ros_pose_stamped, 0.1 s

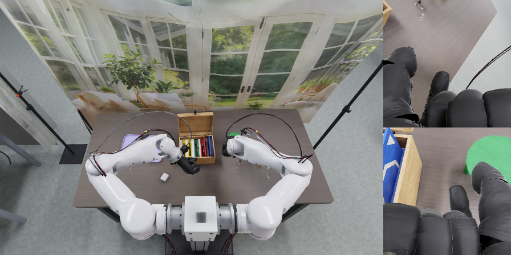R 525 -201 155, 79 -41 -45, 21 -51 83, 18, tips 14 -127 193, 15 -159 188, -2 -123 118, 10 -123 107, 24 -120 99. L 346 4 245, 51 -60 -62, -86 -42 -30, 30, tips -24 119 198, -21 160 195, -28 122 116, -12 121 111, 6 120 103. Camera -180 16 1365, 57 1 -82, -1 -100 -2
right_pose: {position: {x: 0.5251, y: -0.2011, z: 0.1552}, orientation: {x: 0.796, y: 0.303, z: 0.350, w: 0.389}}
right_gripper: {position: 0.0177}
right_thumb: {thumb_x: 0.0141, thumb_y: -0.1273, thumb_z: 0.1929}
right_index: {index_x: 0.0151, index_y: -0.1585, index_z: 0.1885}
right_middle: {middle_x: -0.0025, middle_y: -0.1227, middle_z: 0.1183}
right_ring: {ring_x: 0.0100, ring_y: -0.1232, ring_z: 0.1073}
right_little: {little_x: 0.0236, little_y: -0.1204, little_z: 0.0991}
left_pose: {position: {x: 0.3464, y: 0.0042, z: 0.2451}, orientation: {x: 0.727, y: -0.530, z: 0.425, w: 0.100}}
left_gripper: {position: 0.0305}
left_thumb: {thumb_x: -0.0238, thumb_y: 0.1192, thumb_z: 0.1976}
left_index: {index_x: -0.0214, index_y: 0.1595, index_z: 0.1954}
left_middle: {middle_x: -0.0275, middle_y: 0.1223, middle_z: 0.1164}
left_ring: {ring_x: -0.0119, ring_y: 0.1205, ring_z: 0.1112}
left_little: {little_x: 0.0061, little_y: 0.1196, little_z: 0.1035}

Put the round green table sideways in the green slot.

right_pose: {position: {x: 0.5240, y: -0.2414, z: 0.1346}, orientation: {x: 0.692, y: 0.368, z: 0.387, w: 0.486}}
right_gripper: {position: 0.0205}
right_thumb: {thumb_x: 0.0142, thumb_y: -0.1274, thumb_z: 0.1928}
right_index: {index_x: 0.0152, index_y: -0.1584, index_z: 0.1884}
left_pose: {position: {x: 0.3463, y: 0.0043, z: 0.2451}, orientation: {x: 0.727, y: -0.529, z: 0.425, w: 0.100}}
left_gripper: {position: 0.0318}
left_thumb: {thumb_x: -0.0238, thumb_y: 0.1191, thumb_z: 0.1977}
left_index: {index_x: -0.0210, index_y: 0.1589, index_z: 0.1951}
